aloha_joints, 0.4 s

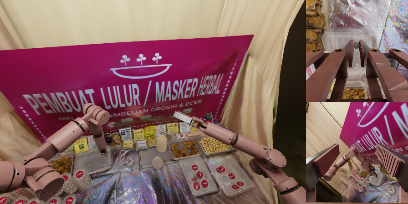R joints -98 79 88 -113 107 40 -40, 450 -87 454, 46 88 13, 71 -28 -65, 68. L joints -123 -106 103 -62 -2 94 39, 507 271 90, -1 0 -100, -95 -30 1, 11. Torso joints 216. Base. Camera 57 1 833, 77 0 -63, 1 -100 0
[-2.154, -1.848, 1.799, -1.084, -0.039, 1.638, 0.685, 0.13, -1.706, 1.383, 1.528, -1.977, 1.871, 0.694, -0.705, 0.84, 0.216, 0.000, 0.000, 0.000]

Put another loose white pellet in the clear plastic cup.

[-2.216, -1.876, 1.799, -1.137, -0.038, 1.744, 0.659, 0.08, -1.706, 1.383, 1.528, -1.977, 1.871, 0.694, -0.705, 0.84, 0.216, 0.000, 0.000, 0.000]
